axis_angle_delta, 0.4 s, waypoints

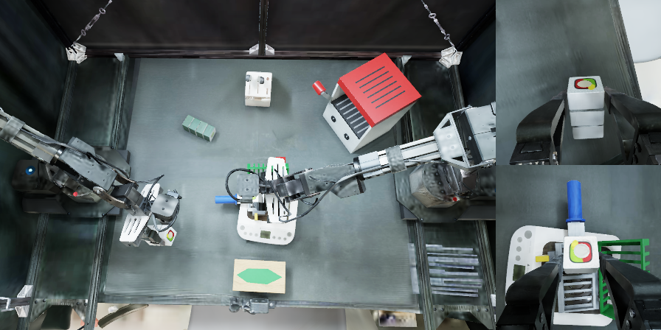R -49 12 98, 7 50 -86, 100 1 9, 36. L -151 238 99, -39 -42 -82, -92 22 33, 37. Camera -250 27 990, 30 1 -95, 2 -100 0

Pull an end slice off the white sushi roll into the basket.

right position: -0.1 0.0 0.2; rotation: 0.05 -0.55 0.83 0.3; gripper: 0.0
left position: -3.2 4.7 -3.7; rotation: 0.69 -0.62 -0.38 28.3; gripper: 0.0
